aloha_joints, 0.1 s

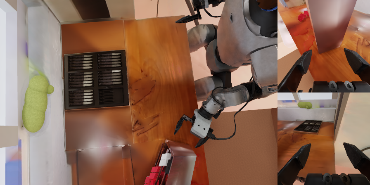R joints 56 -12 12 -44 3 -4 6, 160 -144 129, 94 14 -30, 14 -99 1, 82. L joints 30 3 8 -38 -28 24 45, 158 303 52, 52 68 -51, 79 -61 -1, 81. Camera 323 249 841, -1 -16 -99, -100 9 0
[0.520, 0.055, 0.145, -0.661, -0.488, 0.425, 0.777, 0.98, 0.983, -0.212, 0.211, -0.773, 0.053, -0.066, 0.104, 1.00]

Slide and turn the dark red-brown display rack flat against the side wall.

[0.510, 0.054, 0.148, -0.657, -0.489, 0.431, 0.783, 1.00, 0.983, -0.212, 0.211, -0.773, 0.053, -0.066, 0.104, 1.00]
